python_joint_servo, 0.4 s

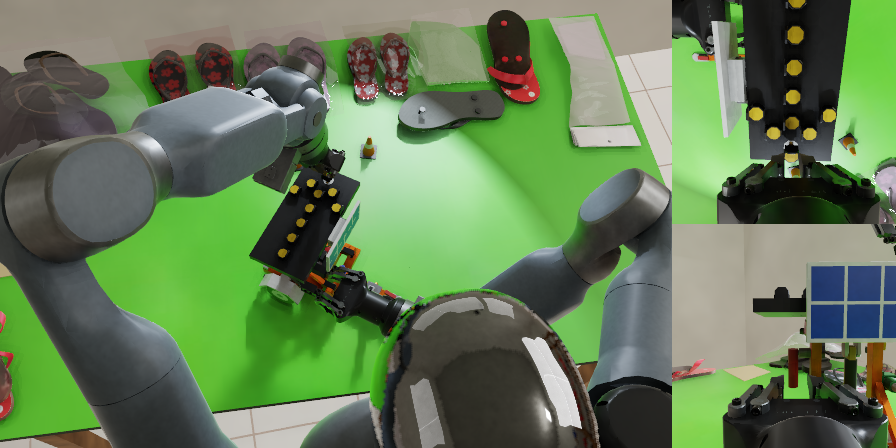R joints -169 -61 71 104 44 46 53, 407 90 133, 61 79 0, 79 -61 0, 25. L joints -74 -77 114 -94 31 -38 7, 525 13 241, 21 -22 -95, 60 80 -5, 16. Camera -38 104 1206, 43 -8 -90, -18 -98 0
right.servo_j([-2.942, -1.057, 1.237, 1.823, 0.761, 0.810, 0.920])
right.gripper.move(0.025)
left.servo_j([-1.288, -1.349, 1.993, -1.646, 0.533, -0.658, 0.124])
left.gripper.move(0.016)

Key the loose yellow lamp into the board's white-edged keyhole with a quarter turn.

left.servo_j([-1.268, -1.355, 1.999, -1.647, 0.539, -0.638, 0.128])
left.gripper.move(0.000)
